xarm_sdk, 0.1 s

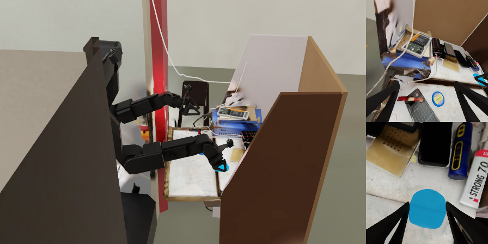R 575 -90 93, 49 16 -85, 32 -95 0, 66. L 438 221 188, 93 -3 -37, 8 -95 29, 99. Camera 533 -1490 1285, -8 82 -56, 100 10 0
right.set_servo_cartesian([574.6, -90.1, 92.8, 179.8, -31.3, 18.8])
right.set_gripper_position(564)
left.set_servo_cartesian([438.3, 220.7, 187.7, 142.2, -62.3, 39.5])
left.set_gripper_position(840)

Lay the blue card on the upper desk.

right.set_servo_cartesian([589.7, -78.1, 88.6, 180.1, -31.6, 19.1])
right.set_gripper_position(473)
left.set_servo_cartesian([438.2, 220.7, 187.5, 142.3, -62.2, 39.4])
